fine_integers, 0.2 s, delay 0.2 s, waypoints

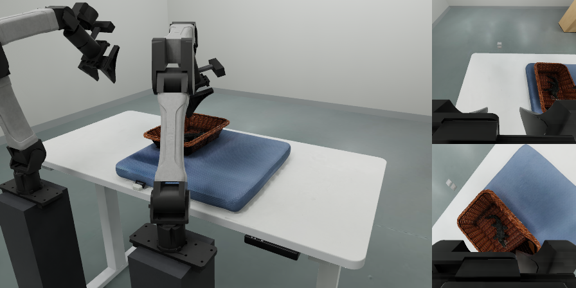R 387 -42 181, 30 -7 -95, -70 -70 -17, 55. L 336 254 263, 71 0 -71, 1 -100 0, 74. Camera -495 -631 506, 81 44 -39, 48 -88 0
38723,-4168,18126,-28025,12010,-4792,5545,33617,25372,26260,-29033,-95,-11977,7400

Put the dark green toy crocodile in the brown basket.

done
